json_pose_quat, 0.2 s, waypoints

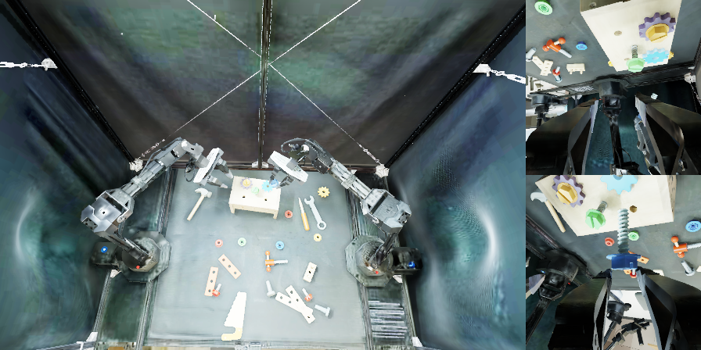R 229 -52 264, -21 44 -87, -48 -83 -30, 23. L 241 122 252, -24 -63 -74, 93 -37 1, 36. Camera -209 10 1240, 44 -2 -90, 1 -100 3
{"right": {"position": [0.229, -0.052, 0.264], "rotation": [0.195, -0.942, 0.221, 0.159], "gripper": 0.023}, "left": {"position": [0.241, 0.122, 0.252], "rotation": [0.207, 0.773, 0.521, -0.298], "gripper": 0.036}}

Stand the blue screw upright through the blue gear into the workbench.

{"right": {"position": [0.257, -0.043, 0.258], "rotation": [0.201, -0.880, 0.317, 0.292], "gripper": 0.012}, "left": {"rotation": [0.203, 0.775, 0.522, -0.293], "gripper": 0.035}}
